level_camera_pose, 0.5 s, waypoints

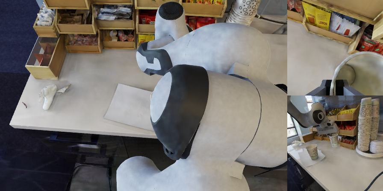R 87 667 576, 5 96 28, 96 -12 25, 2. Camera 804, 0 87 49, 100 0 0
R522667394505596528596488525002

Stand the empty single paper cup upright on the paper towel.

R485666363512596526599488499004
